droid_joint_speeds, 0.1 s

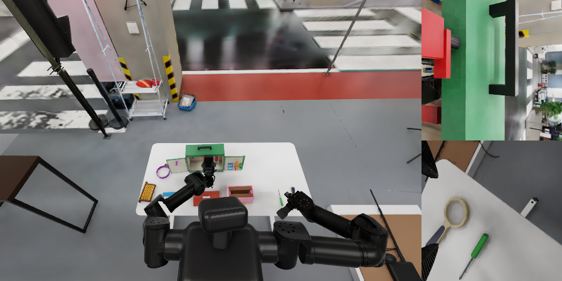R joints -57 -95 95 -127 45 17 57, 309 -486 69, 24 -33 -91, 80 59 0, 90. L joints -36 24 -56 -95 55 15 57, 624 72 154, 94 5 -34, 5 -100 0, 8. Camera -114 14 1263, 62 3 -79, 2 -100 -2

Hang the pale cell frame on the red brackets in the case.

[0.00, 0.00, 0.00, 0.00, 0.00, 0.00, 0.00, 0.05, 0.02, -0.02, -0.02, 0.09, -0.04, -0.07, -0.05, 1.00]
